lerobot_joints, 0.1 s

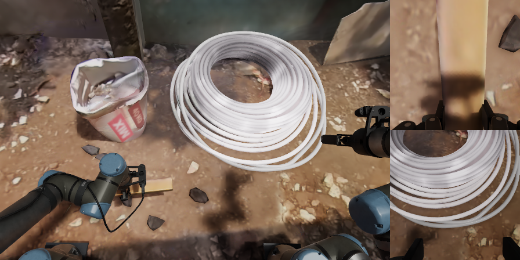R joints -72 -55 -111 -79 83 16, 376 -499 575, 46 -1 -89, -1 -100 1, 88. L joints -106 -84 -139 -48 91 64, 287 220 212, -2 0 -100, -99 -16 2, 42. Camera 56 8 1223, 46 -7 -89, 0 -100 7
{"right_j1.pos": -72.4, "right_j2.pos": -54.9, "right_j3.pos": -110.7, "right_j4.pos": -79.0, "right_j5.pos": 82.7, "right_j6.pos": 16.0, "right_grip.pos": 100, "left_j1.pos": -106.2, "left_j2.pos": -84.1, "left_j3.pos": -139.0, "left_j4.pos": -47.8, "left_j5.pos": 91.3, "left_j6.pos": 64.1, "left_grip.pos": 48}

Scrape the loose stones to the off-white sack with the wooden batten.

{"right_j1.pos": -72.4, "right_j2.pos": -54.9, "right_j3.pos": -110.7, "right_j4.pos": -79.0, "right_j5.pos": 82.7, "right_j6.pos": 16.0, "right_grip.pos": 100, "left_j1.pos": -112.7, "left_j2.pos": -79.8, "left_j3.pos": -140.9, "left_j4.pos": -50.3, "left_j5.pos": 91.8, "left_j6.pos": 52.3, "left_grip.pos": 2}
